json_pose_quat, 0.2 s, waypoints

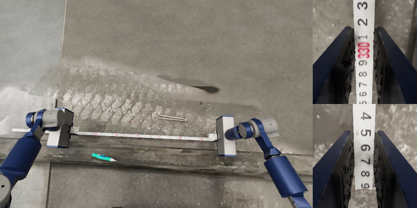R 489 -273 54, 7 -1 -100, 100 -3 7, 12. L 509 394 54, 7 1 -100, -100 3 -7, 12. Camera 343 -1 910, 35 1 -94, 2 -100 0
{"right": {"position": [0.489, -0.273, 0.054], "rotation": [0.030, 0.717, 0.696, 0.023], "gripper": 0.012}, "left": {"position": [0.509, 0.394, 0.054], "rotation": [0.027, -0.697, 0.716, -0.022], "gripper": 0.012}}

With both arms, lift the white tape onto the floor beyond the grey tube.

{"right": {"position": [0.489, -0.272, 0.037], "rotation": [0.029, 0.716, 0.697, 0.023], "gripper": 0.000}, "left": {"position": [0.509, 0.396, 0.038], "rotation": [0.027, -0.700, 0.713, -0.021], "gripper": 0.000}}
